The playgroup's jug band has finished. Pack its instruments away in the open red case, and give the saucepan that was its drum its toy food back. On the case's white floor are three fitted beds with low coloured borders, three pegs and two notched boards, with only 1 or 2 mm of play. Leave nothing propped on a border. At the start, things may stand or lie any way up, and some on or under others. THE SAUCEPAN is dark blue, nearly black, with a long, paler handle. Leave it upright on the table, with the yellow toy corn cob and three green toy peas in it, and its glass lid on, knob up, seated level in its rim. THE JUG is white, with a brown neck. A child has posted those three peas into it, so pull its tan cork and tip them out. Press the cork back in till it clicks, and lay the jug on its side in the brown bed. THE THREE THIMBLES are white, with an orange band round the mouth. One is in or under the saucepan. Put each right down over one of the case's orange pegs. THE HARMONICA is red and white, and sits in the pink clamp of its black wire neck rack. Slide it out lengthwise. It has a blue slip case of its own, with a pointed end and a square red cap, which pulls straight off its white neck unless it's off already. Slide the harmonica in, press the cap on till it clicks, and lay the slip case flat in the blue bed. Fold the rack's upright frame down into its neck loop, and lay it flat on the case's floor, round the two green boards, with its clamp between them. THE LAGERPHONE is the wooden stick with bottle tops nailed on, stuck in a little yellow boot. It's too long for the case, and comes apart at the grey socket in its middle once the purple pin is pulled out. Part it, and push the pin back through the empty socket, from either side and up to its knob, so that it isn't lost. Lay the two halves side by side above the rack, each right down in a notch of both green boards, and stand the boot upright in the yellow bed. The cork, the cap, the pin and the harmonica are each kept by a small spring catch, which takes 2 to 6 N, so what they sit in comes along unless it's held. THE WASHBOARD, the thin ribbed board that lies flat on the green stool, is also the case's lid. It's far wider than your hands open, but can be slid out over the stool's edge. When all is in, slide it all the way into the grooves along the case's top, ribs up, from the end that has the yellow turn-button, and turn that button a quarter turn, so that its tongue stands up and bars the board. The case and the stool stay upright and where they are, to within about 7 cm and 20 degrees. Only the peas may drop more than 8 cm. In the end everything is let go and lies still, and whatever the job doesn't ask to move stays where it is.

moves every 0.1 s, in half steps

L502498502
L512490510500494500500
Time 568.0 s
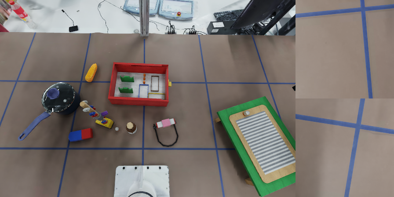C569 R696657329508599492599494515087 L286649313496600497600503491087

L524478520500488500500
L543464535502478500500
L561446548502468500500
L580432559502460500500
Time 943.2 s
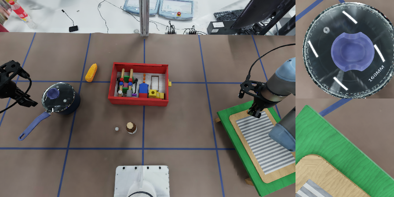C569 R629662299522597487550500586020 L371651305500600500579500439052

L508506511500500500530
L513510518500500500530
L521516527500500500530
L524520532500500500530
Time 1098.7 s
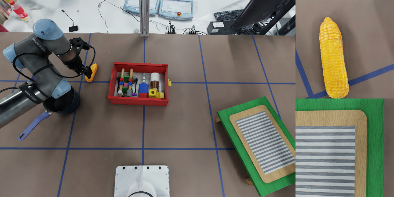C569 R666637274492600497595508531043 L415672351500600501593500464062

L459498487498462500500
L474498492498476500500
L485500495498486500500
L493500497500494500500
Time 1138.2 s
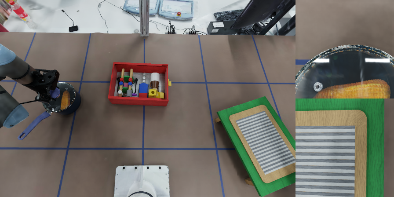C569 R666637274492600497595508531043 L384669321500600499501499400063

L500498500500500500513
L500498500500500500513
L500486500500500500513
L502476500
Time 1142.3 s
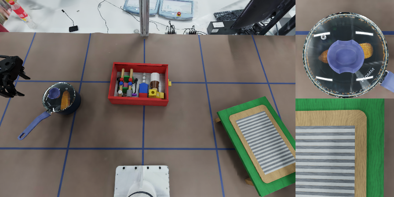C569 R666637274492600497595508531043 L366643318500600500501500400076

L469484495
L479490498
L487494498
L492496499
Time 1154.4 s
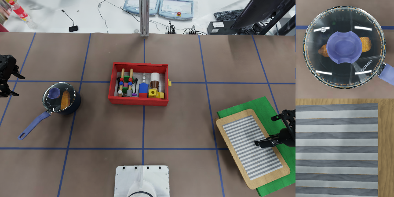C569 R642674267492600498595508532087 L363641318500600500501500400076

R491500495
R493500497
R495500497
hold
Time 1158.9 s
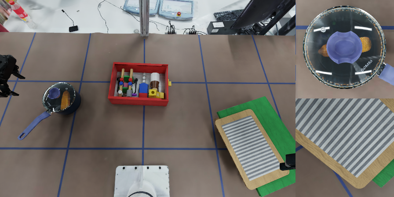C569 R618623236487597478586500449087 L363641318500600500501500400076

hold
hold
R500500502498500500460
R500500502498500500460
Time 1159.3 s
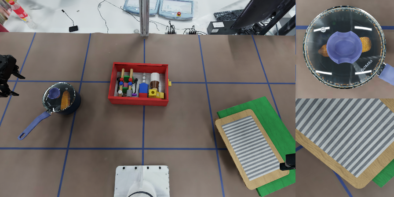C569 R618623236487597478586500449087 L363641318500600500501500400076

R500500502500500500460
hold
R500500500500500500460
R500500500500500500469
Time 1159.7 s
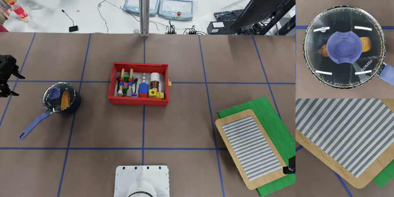C569 R618623237487597478586500449047 L363641318500600500501500400076

R500500500500500500483
R500500500500500500483
R500500500500500500490
hold
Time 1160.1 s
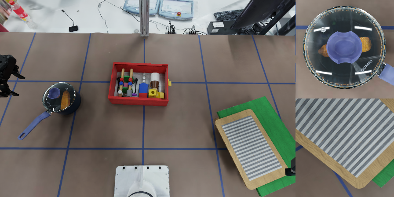C569 R618623237487597478586500449030 L363641318500600500501500400076

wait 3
R502506502500500498500
R507512505499500494500
R511520506496500489500
R516528509495500485500
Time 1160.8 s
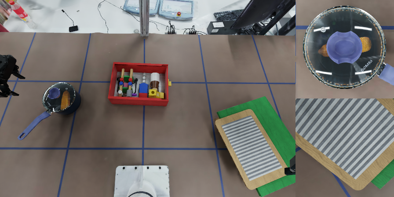C569 R618624237488597478586499449030 L363641318500600500501500400076

R520534511494498479500
R522540512493498475500
R527542514491498471500
R528542511490498467500
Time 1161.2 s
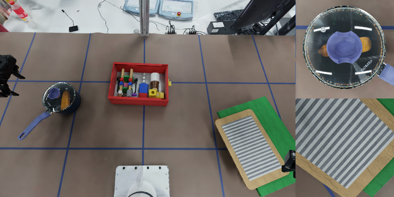C569 R621628238497597475586490450030 L363641318500600500501500400076

R532540510488498466500
R534536508487498464500
R538530505487496462500
R539522501485496460500
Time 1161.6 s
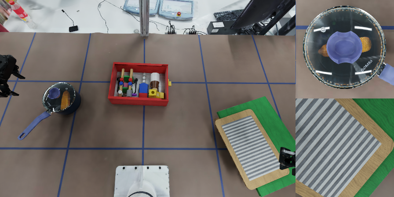C569 R625634240513594470583473451030 L363641318500600500501500400076

R538514499484496458500
R538506495484494458500
R537498493482494458500
R537490489483494460500
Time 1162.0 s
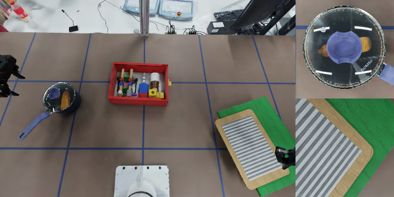C569 R630635239530588464578456455030 L363641318500600500501500400076

R536482487483494460500
R534476486483494464500
R530470487484494466500
R526468485485494470500
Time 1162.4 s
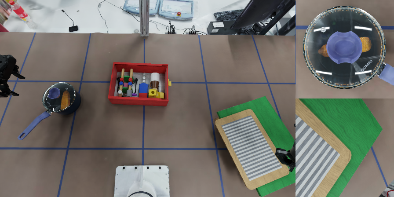C569 R634633238543581460571443460030 L363641318500600500501500400076

R522468486487494472500
R518470489488496476500
R514474489491496481500
R511480492494498487500
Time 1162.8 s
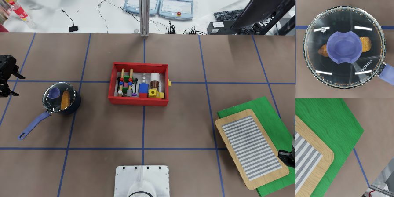C569 R637629237553573456565432465030 L363641318500600500501500400076

R507486495495498493500
R504492497
R502494498
hold
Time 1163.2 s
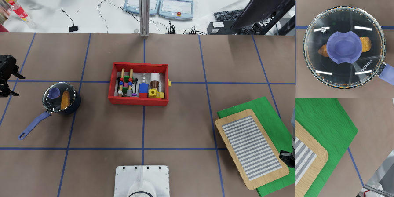C569 R637628236555571455563430467030 L363641318500600500501500400076

hold
hold
hold
R500508500499500496500
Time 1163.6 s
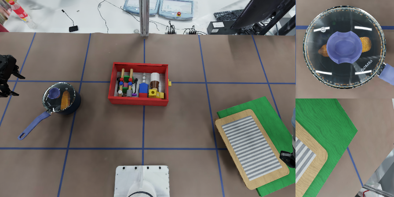C569 R637628236555571455563430467030 L363641318500600500501500400076

R496530503496498489500
R491562504490496475500
R478594500483492462500
R458620493477486449500
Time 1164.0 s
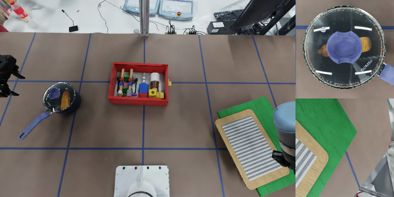C569 R636634236561564454558424471030 L363641318500600500501500400076

R436632481475480437500
R411632467473474428500
R385618449472468424500
R366596434474464421500
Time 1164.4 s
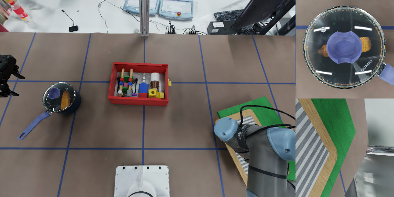C569 R627650234580539455536408485030 L363641318500600500501500400076

R354570422476462425500
R353544418480462432500
R368522422484466444500
R397508435488472457500
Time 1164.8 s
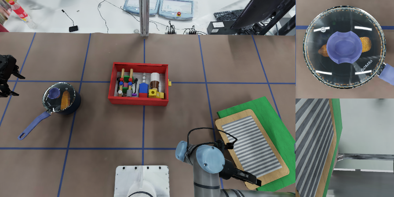C569 R610656225593510466510401497030 L363641318500600500501500400076

R431502455493482473500
R459500473497488482500
R479500485498494490500
R490500492
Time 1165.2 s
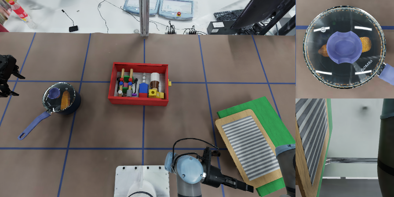C569 R604656221596501471501400500030 L363641318500600500501500400076

R497502496
hold
hold
hold
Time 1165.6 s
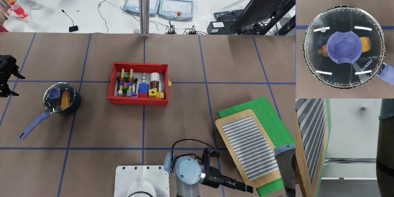C569 R604657220596500472500400500030 L363641318500600500501500400076

hold
R498532500
R498590500
R500618500
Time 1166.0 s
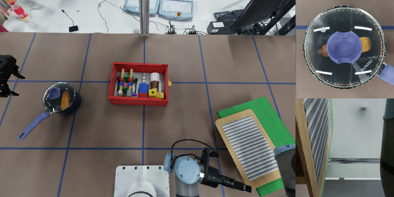C569 R604659220596500472500400500030 L363641318500600500501500400076

R500604500
R502574500
R502542500
R500520500
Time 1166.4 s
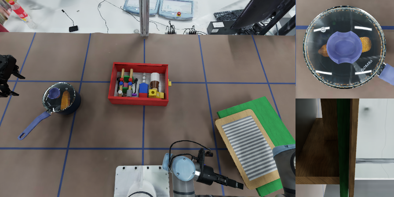C569 R604671220596500472500400500030 L363641318500600500501500400076

R500510500
R498504500
hold
hold
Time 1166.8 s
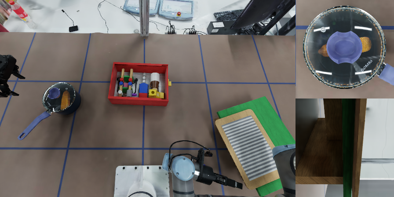C569 R604672220596500472500400500030 L363641318500600500501500400076

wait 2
R511498504
R519498507
R528498509
R530500511
R530500511
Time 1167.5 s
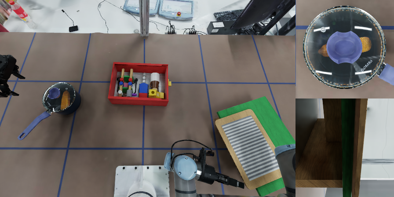C569 R606672221596500472500400500030 L363641318500600500501500400076

R530500511
R528500511
R526500510
R524500510
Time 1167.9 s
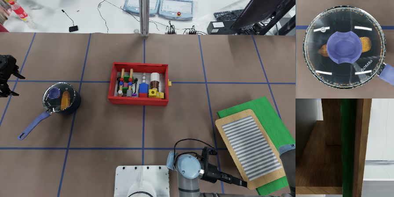C569 R609672222596500472500400500030 L363641318500600500501500400076

R522500508
R519500507
R518500507
R515500505
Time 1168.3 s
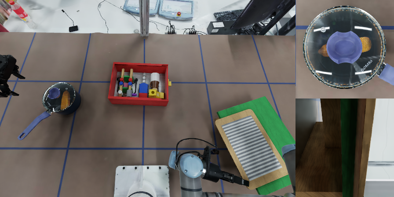C569 R611672223596500472500400500030 L363641318500600500501500400076

R515500505
R513500506
R513500506
R511500506
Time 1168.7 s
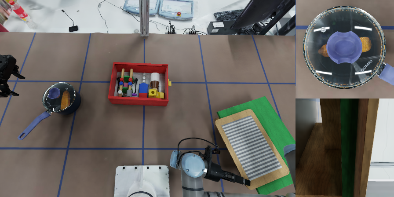C569 R613672223596500472500400500030 L363641318500600500501500400076

R511500504
R511500504
R511500504
R511500504
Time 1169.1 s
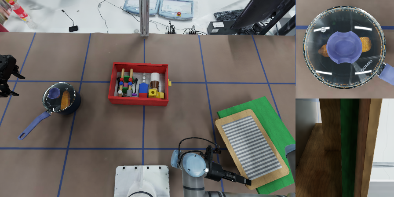C569 R614672223596500472500400500030 L363641318500600500501500400076

R509500505
R509500505
R509500505
R509500505
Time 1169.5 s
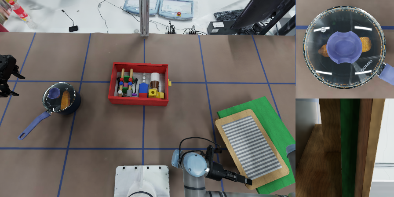C569 R615672224596500472500400500030 L363641318500600500501500400076

R511500504
R509500505
R507498503
R505498503
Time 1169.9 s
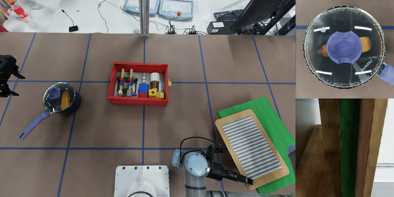C569 R616672224596500472500400500030 L363641318500600500501500400076

R504500501
R502500502
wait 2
R500500502500500500469
R500500502500500500469
R500500500500500500469
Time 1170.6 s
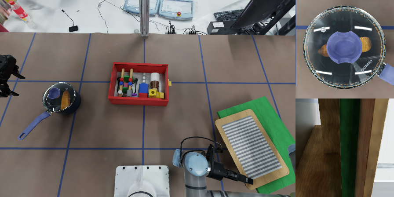C569 R616672224596500472500400500025 L363641318500600500501500400076

hold
R500500500500500500479
R500500500500500502493
R500500500500500502493
R500488500500500500493
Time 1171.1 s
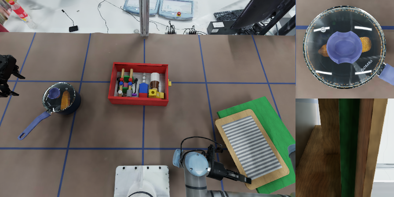C569 R616672224596500472500400500007 L363641318500600500501500400076

R500476500
R500464500
R500458500
R500454500
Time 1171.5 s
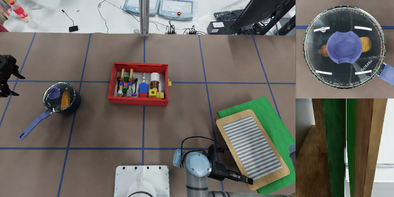C569 R616669224596500472500400500007 L363641318500600500501500400076

R500452500
R500450500
R500452500
R502464500
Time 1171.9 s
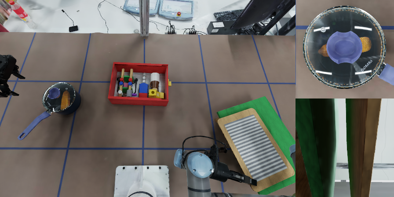C569 R616663224596500472500400500007 L363641318500600500501500400076

R502476500
R502486500
R500492500
R500494500
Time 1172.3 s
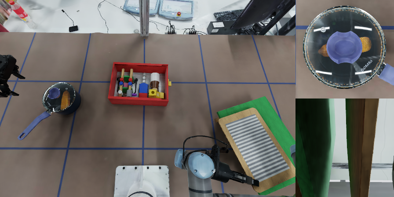C569 R616661224596500472500400500007 L363641318500600500501500400076

hold
hold
hold
hold
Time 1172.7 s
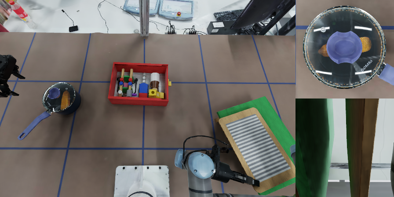C569 R616660224596500472500400500007 L363641318500600500501500400076

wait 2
R501502508500498502493
R507500529500490502493
R516498564499480504493
R523492604499466504493
R528488645499454504493
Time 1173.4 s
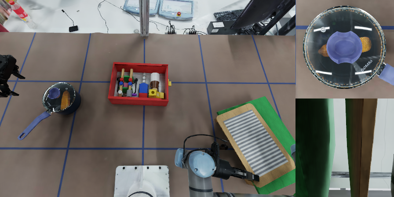C569 R617660231598501479501400500007 L363641318500600500501500400076

R528482682499442504493
R522476713499432504493
R510468738499424504493
R496462751500418502493
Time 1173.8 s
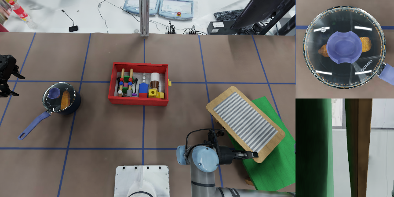C569 R620657255600503505503400501007 L363641318500600500501500400076

R480454753500416500493
R465448748502416498493
R450446732503420495493
R442444709505426495493
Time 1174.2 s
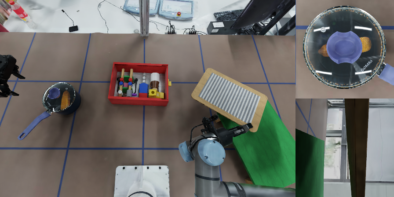C569 R617652285592502539502400502007 L363641318500600500501500400076

R441446679505434495493
R444454644505446495493
R455464603503460495493
R471476564502474498493
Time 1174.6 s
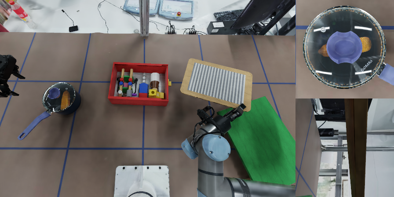C569 R610646303580499560499400500007 L363641318500600500501500400076

R482486536502486498493
R491492518500494500493
R497496509
R499498504
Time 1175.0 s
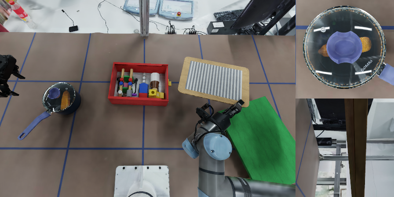C569 R609645307578499563499400499007 L363641318500600500501500400076

hold
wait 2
R487516521502490498493
R457548567503472495493
R430578608507454493493
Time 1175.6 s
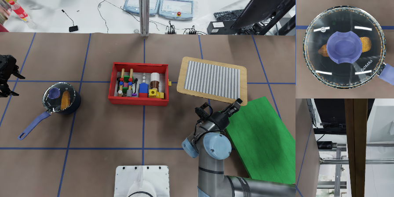C569 R607646310575498566499400499007 L363641318500600500501500400076

R423586617506448491493
R437568592505458493493
R458546560503472495493
R477526532502486498493
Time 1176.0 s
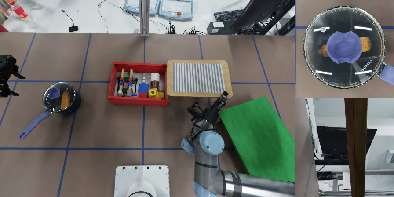C569 R599655322562495579496400496007 L363641318500600500501500400076

R491514516502494498493
R497508507
R498504502
hold
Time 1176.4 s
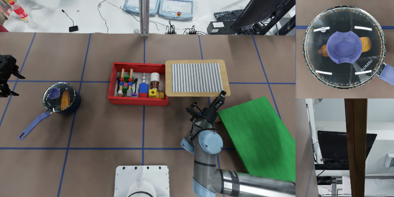C569 R598656323560494580496400496007 L363641318500600500501500400076

hold
hold
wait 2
R502512500
R502524500498500502493
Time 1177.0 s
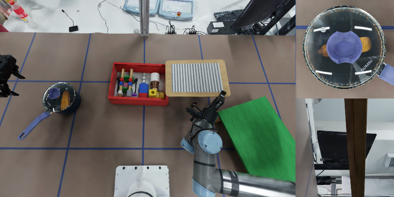C569 R598656323560494580495400495007 L363641318500600500501500400076

R500536500
R500544500499500504493
R500548498
R500550498501498504493
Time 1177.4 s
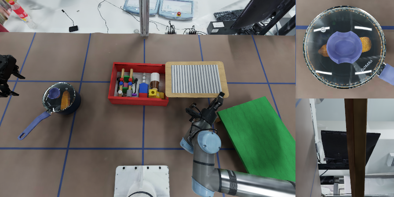C569 R598661323560495580497400496007 L363641318500600500501500400076

R498548498
R498548498
R498548498
R498544498
